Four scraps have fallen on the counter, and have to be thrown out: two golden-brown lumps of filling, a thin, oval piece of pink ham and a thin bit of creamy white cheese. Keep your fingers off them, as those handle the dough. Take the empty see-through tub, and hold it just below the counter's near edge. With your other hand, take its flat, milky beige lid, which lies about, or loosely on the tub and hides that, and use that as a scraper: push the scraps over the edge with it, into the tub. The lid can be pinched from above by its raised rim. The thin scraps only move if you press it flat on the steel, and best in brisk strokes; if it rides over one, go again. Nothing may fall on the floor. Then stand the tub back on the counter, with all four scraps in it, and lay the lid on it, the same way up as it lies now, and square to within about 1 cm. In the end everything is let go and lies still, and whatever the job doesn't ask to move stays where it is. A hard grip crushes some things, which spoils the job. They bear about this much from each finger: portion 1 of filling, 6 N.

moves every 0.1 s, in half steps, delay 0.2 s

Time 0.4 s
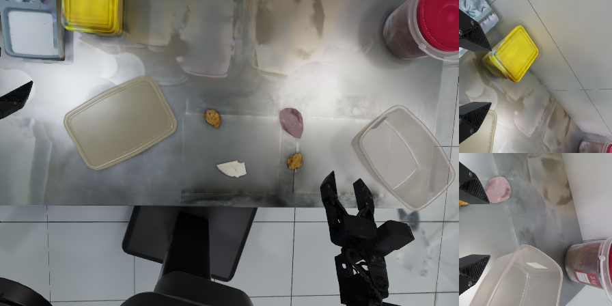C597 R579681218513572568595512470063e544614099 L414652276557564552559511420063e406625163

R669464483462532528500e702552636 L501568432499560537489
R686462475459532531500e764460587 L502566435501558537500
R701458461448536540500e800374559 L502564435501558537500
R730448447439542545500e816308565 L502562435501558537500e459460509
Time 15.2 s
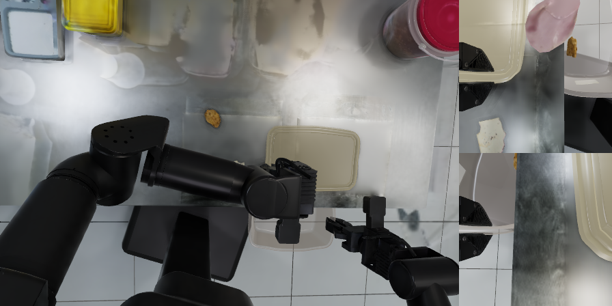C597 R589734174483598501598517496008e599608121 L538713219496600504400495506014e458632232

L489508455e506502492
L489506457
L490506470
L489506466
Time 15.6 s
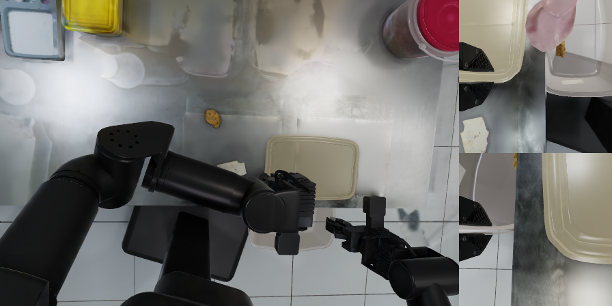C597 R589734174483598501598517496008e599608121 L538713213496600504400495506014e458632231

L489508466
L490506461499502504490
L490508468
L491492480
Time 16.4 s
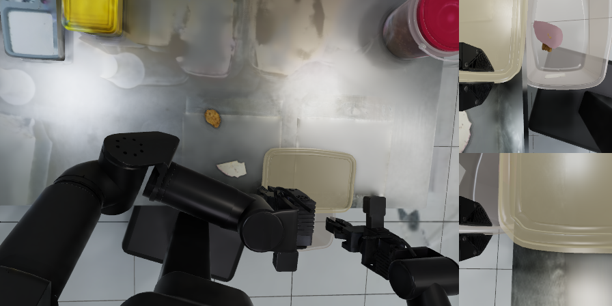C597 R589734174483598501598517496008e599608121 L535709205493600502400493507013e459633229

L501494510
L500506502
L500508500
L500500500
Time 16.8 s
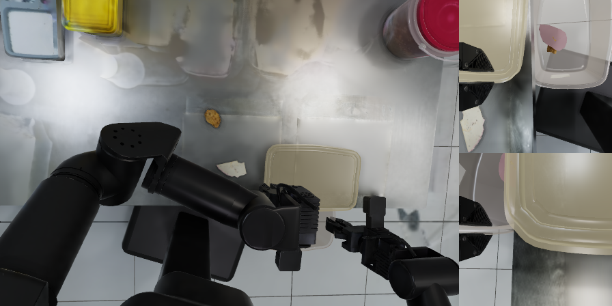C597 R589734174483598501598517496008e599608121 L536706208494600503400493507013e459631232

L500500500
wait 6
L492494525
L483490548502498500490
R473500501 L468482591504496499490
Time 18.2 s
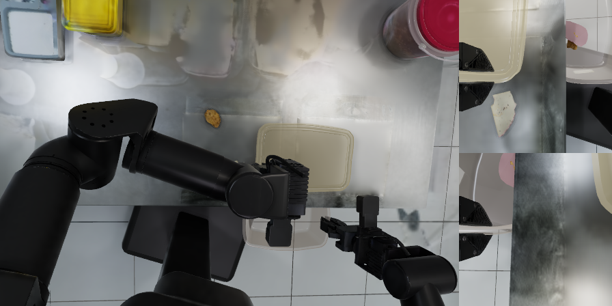C597 R582734175484599501599516496008e595611119 L527703228494600504400494505013e447626242

R391500503 L411496626508494500490
R393500503 L406496625509494502490
R391498501 L408494623509494502490
R393498501 L413494618506494500490
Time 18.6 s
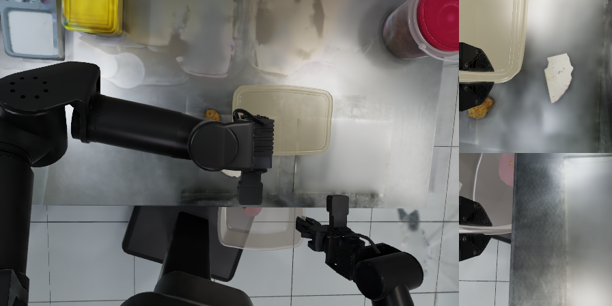C597 R564734175484599501599516496008e586617117 L512703248494600507400494502013e433619251

R395498502 L414496613506494500490
R416498501 L431498592506494500490
R434498500 L448500569504496501490
R469500500 L472514536
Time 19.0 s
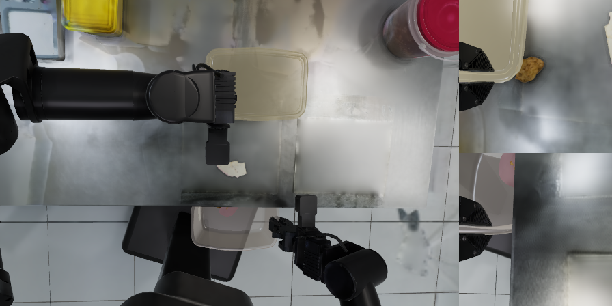C597 R544734176483599501598517496008e576623115 L496702269494599511400494499013e420611254

R485500498 L487528520e499514490
L495522505e503516489
L500512494
L501502496
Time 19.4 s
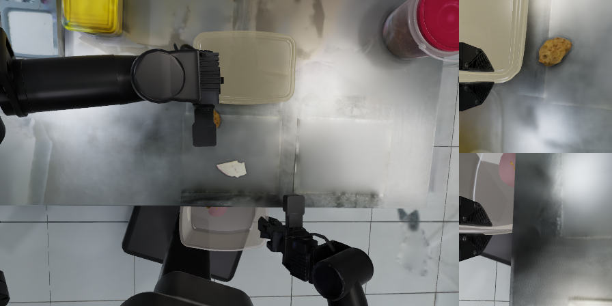C597 R538734176483598501598517496008e572625115 L491705277493599513400494498013e417609254

hold
hold
hold
hold
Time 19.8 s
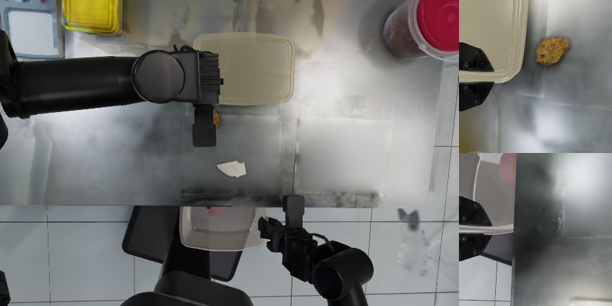C597 R538734176483598501598517496008e572625115 L491706277493599512400494498013e418610254

hold
L503518503492496500490
L506536509484492500490
L505530497488492501490
L507512480496496499490
L506504434
L502504402498498500490
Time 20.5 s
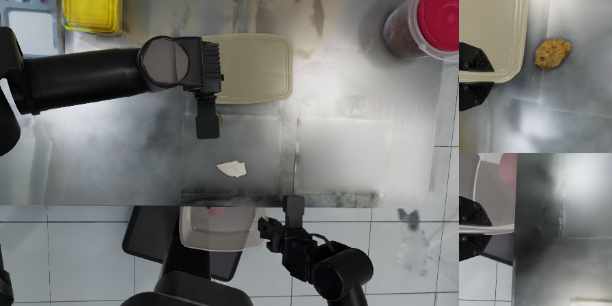C597 R538734176483598501598517496008e572624115 L492711275493600504400494494013e420612253

L500506380
L501506374
L502504394496504501490e486534460
L501504415496506501490e491530465
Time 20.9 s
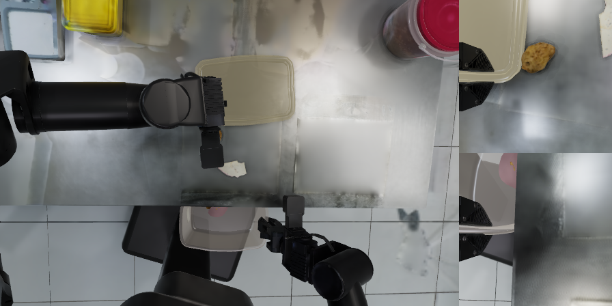C597 R538734176483598501598517496008e572624115 L493711259493600505400494492013e417616249

L502504452
L502504477
L499502496
hold
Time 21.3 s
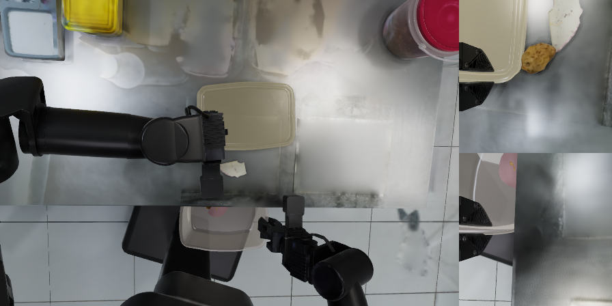C597 R538734176483598501598517496008e572624115 L493711246493600503400493495013e416620244

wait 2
L500504498498500500490
L501506487
L502508475498502500490
L502510467498504500490
L501510465
L499508465498504500490
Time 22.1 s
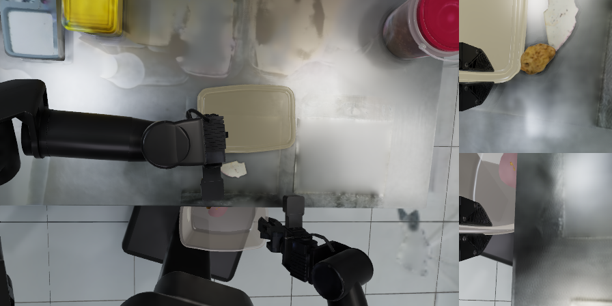C597 R538734176483598501598517496008e572624115 L494712244493600503400493496013e416621243

L498508459
L497506457499504502490
L497506455499506502490
L495506464496504501490
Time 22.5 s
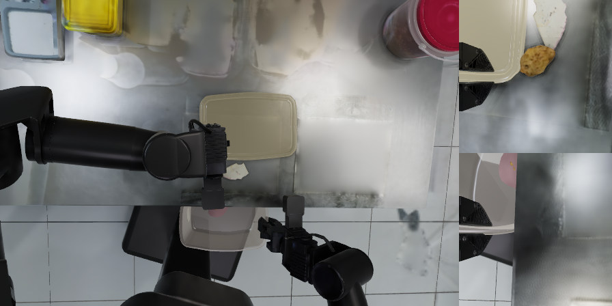C597 R538734176483598501598517496008e572624115 L495713239494600504400494497013e417622242

L493506467496504501490
L495506464
L493508458
L495506456497504503490
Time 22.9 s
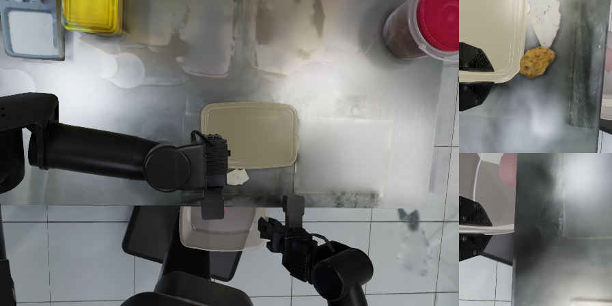C597 R538734176483598501598517496008e572624115 L495713234494600504400494499013e417624240

L492506454497506503490
L493506456497506503490
L493506456
L495504456
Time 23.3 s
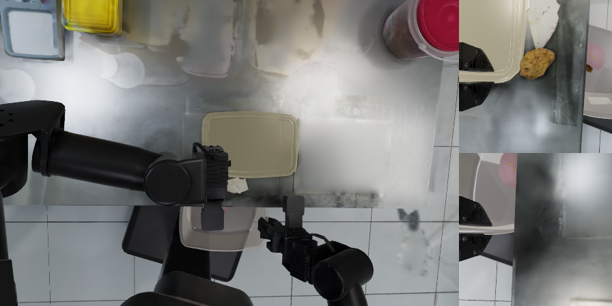C597 R538734176483598501598517496008e572624115 L495713228494600504400493501013e417625238

L493504467
L494506469499504502490
L493506467
L493506456
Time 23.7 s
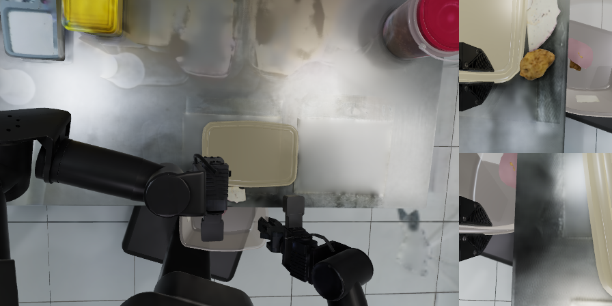C597 R538734176483598501598517496008e572624115 L495713222493600504400493502013e418627236

L491506457
L491504457496504501490
L491504457
L491506459
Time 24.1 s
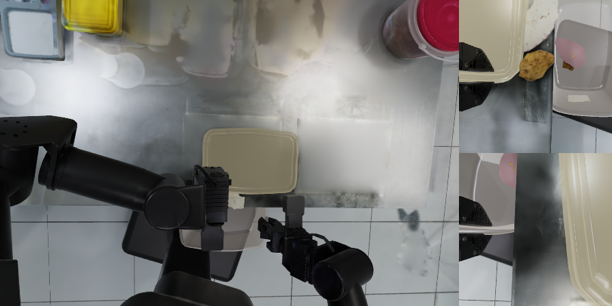C597 R538734176483598501598517496008e572624115 L495713217493600505400493503013e418629234

L494504460
L493504467e508504500
L493504471e509502502
L492504475
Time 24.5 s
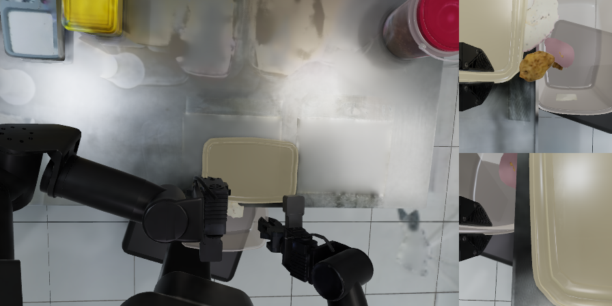C597 R538734176483598501598517496008e572624115 L495713211493600504400493504013e419630232

L492488486
L494470491
L499460511
L503460526
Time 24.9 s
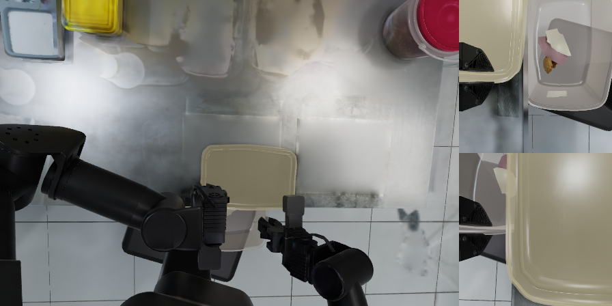C597 R538734176483598501598517496008e572624115 L494711207492600503400492505013e419630232

L502476524
L501494512
L499506504
L499508502
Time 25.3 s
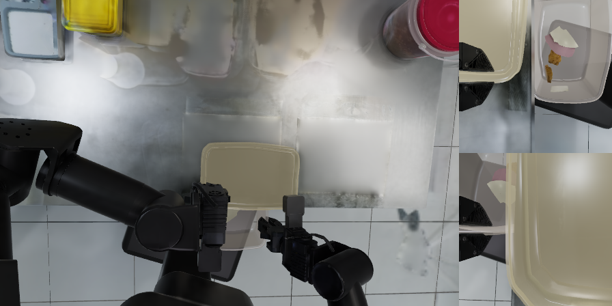C597 R538734176483598501598517496009e572624115 L494705209493600503400492505013e418628234

L500500500
L500500500
hold
hold
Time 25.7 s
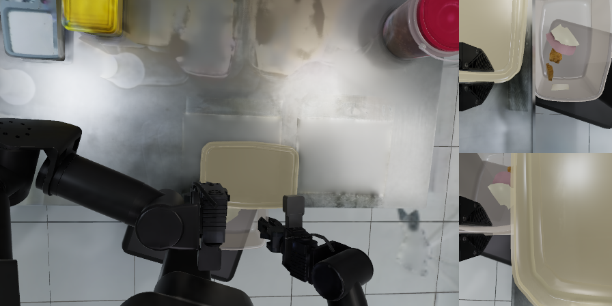C597 R538734176483598501598517496009e572624115 L494706210492600503400492505013e418628234

hold
hold
hold
hold
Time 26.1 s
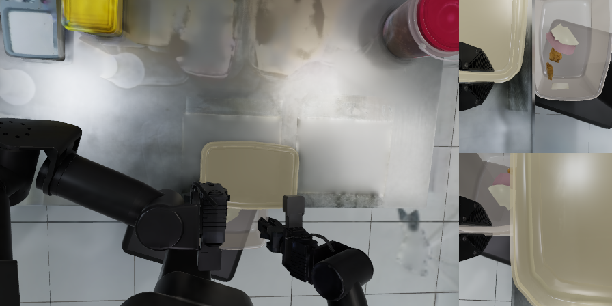C597 R538734176483598501598517496008e572624114 L494706210492600503400492505013e418628235

R500500475 L495496522
R497500449 L491494544
R497496431 L484486591
R495492433 L481480618
R498464459 L471468637504496501490
R500438484499500502493 L461460638504496501490
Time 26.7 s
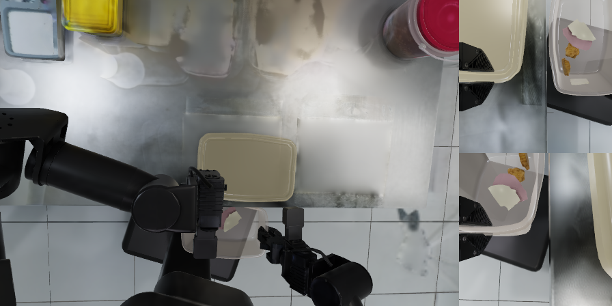C597 R538734167483598502598517496008e573619109 L491705219492600501401492506013e414623239

R502402500 L452452636504496501490
R506378499500500502493 L446446634506496500490
R504362501501500504493 L445442632506496499490
R509360502501500504493 L444442628504496501490
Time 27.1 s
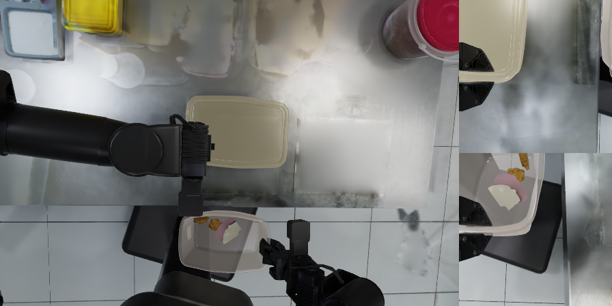C597 R537719164480598501598520496008e574612103 L484697242492600501400492506013e406611247

R509378504e501472481 L445442630504494501490
R514400507502502500493e529470493 L446442627504496499490
R516440523 L448446619506496500490
R518468545 L454450609506496500490e486472503
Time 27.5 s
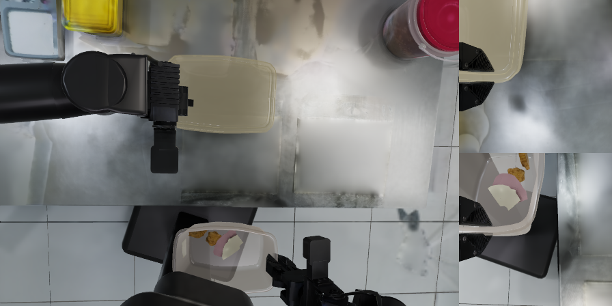C597 R536692164476597501597524496008e574606099 L473687264492600500400492505013e398599250

R519494588e605530595 L468464576e494486501
R520506617e616538629 L477476554
R529510635 L488488524
R524508649 L496492516
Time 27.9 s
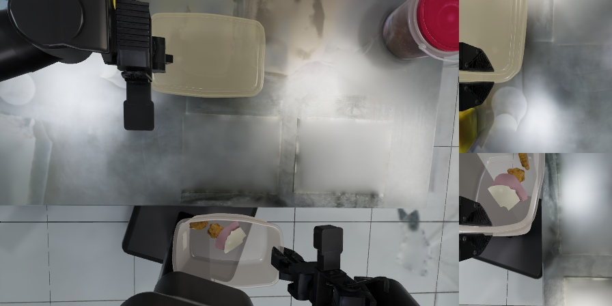C597 R538685175476597500597524494008e586609109 L465679282492600503400492503013e396593251

R524508659 L499496504
R523506661e534528654 L499496502
R520504658e529510652 L499496502
R525502655 L499498502
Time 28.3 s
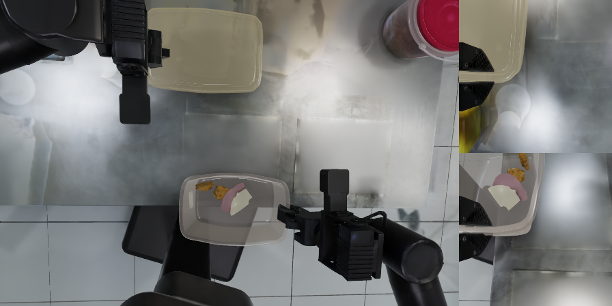C597 R541688201476597499597524495008e597619137 L464678284492600503400492503013e396592251

R519500629
R514500604e504488596
R509518560e507486558
R511532534
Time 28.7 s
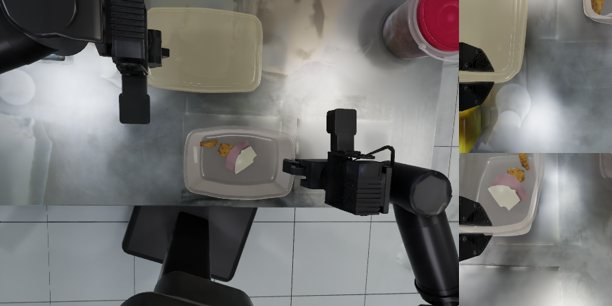C597 R544689229476597500597524496008e599621162 L464678284492600503400492503013e396592251

R504534509
R500528502
R500516500500500502539
R502506500500500502539
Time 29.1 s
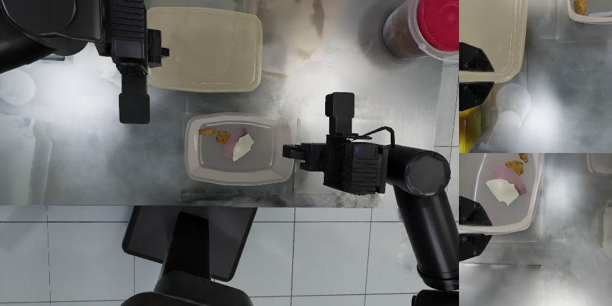C597 R546694234477597501597523496009e599621168 L464678284492600503400492503013e396592251

R504502501500500500533
R504502501500500498515
hold
hold
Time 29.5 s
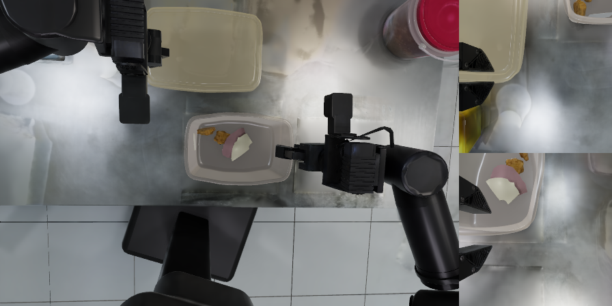C597 R545695233476597501597524496044e598621168 L464678284492600503400492503013e396592251

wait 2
R504478501499500496500
R508456500499500494500
R524440506502500491500e538458511
R537434507501500489500e549444512
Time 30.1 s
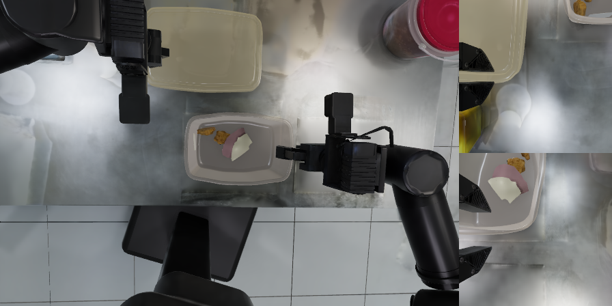C597 R546693233477597500597523496046e599620168 L464678284492600503400492503013e396592251

R571446513502498491500
R591460516
R602470519
R599472522e534446506
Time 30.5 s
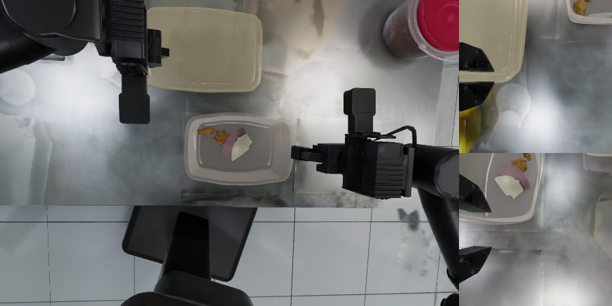C597 R555682234482598500598518497046e607611170 L464678284492600503400492503013e396592251

R574480516e526454506
R559486512
R524494504
R509498502
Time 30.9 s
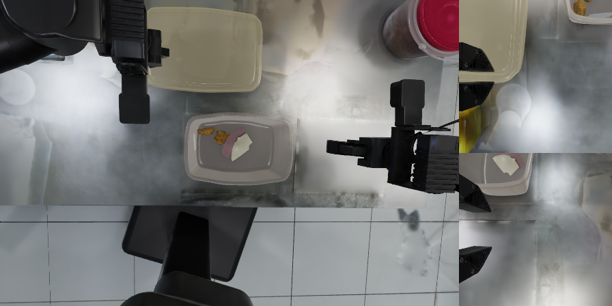C597 R571677237482598501598518496046e612602170 L464678284492600503400492503013e396592251

R502498500
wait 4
L507500480
L514500459
L526504423
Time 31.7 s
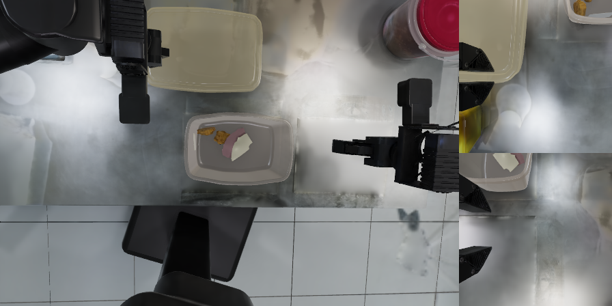C597 R573677237483598501598517496046e613601171 L465678284492600503400492502013e395593251

L534506398
L540510376
L543510369496500499490
L545508362
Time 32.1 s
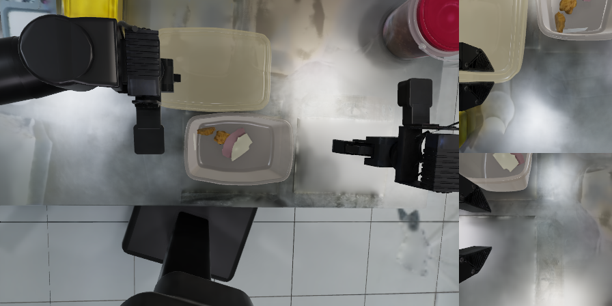C597 R574677237483598501598517496046e613601170 L470677270492600505400492501013e395595249

L545508362
L545508369496504499490
L543508377496504499490
L533508403496504499490
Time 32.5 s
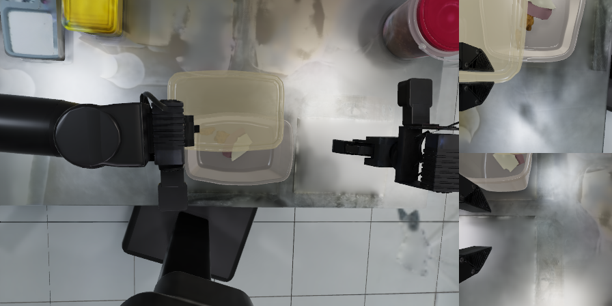C597 R574677237483598501598517496046e613601170 L479678244492600505400492500013e399604247

L526508423494502500490
L514518457
L508528475
L499522490e506498507
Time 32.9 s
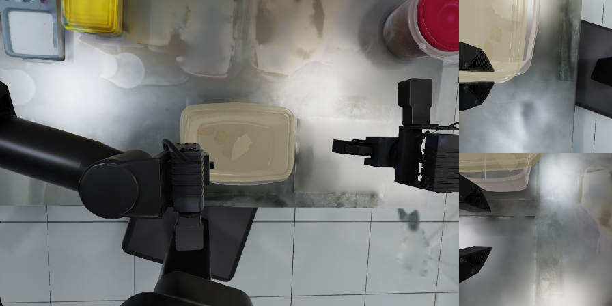C597 R574677237483598501598517496046e613601170 L484679231492600503400492501013e405612245

L498510492e504494509
hold
hold
hold
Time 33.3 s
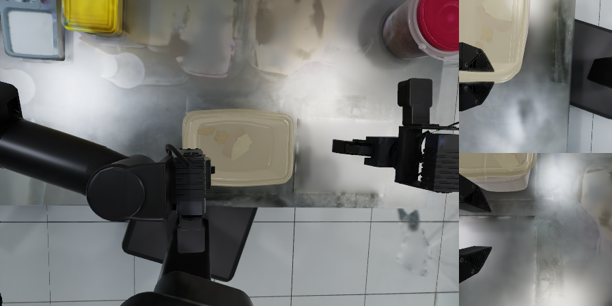C597 R574677237483598501598517496046e613601170 L484683229492600502400492501013e406613245

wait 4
L506508499
L509518496500502500490
L507520496
L501516498
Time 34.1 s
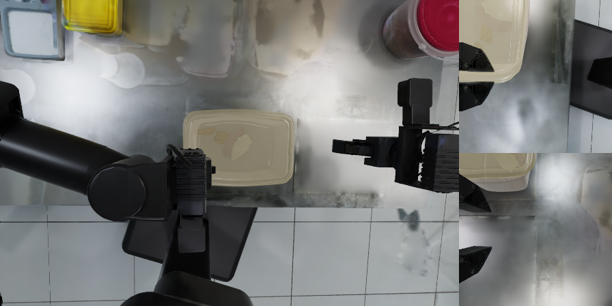C597 R574677237483598501598517496046e613601170 L485684229492600503400492501013e406613245

L500510498500500500524e505492511
L500504498500500500524e505492511
L499500502502502501521
L500500502500500500509
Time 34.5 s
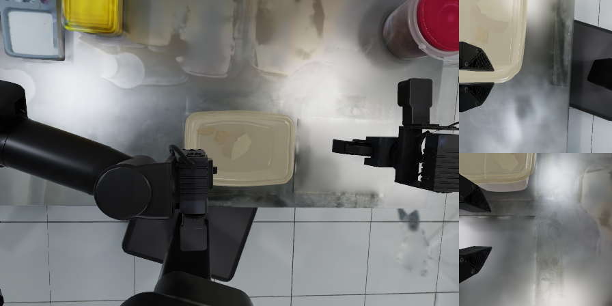C597 R574677237483598501598517496046e613601170 L485686228492600502400492502021e407613246

hold
hold
hold
hold
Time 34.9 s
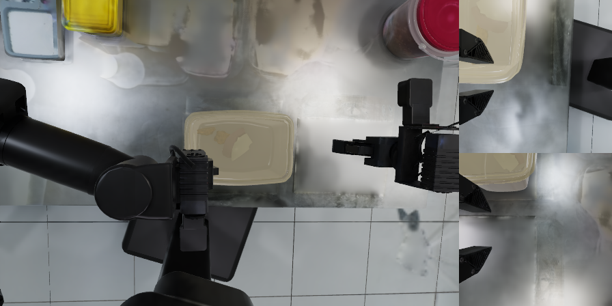C597 R574677237483598501598517496046e613601170 L486686228492600502400492502036e408613246

L499478502
L496456501
L481450507
L462456514
L426468525e422426495
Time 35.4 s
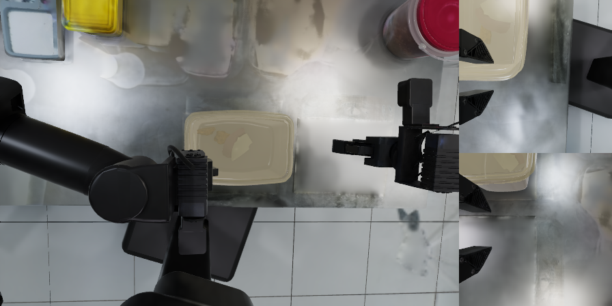C597 R574677237483598501598517496046e613601170 L484680228492600502400492502036e404609247

L401474534e399402476
L388476539
L394476536
L421482529
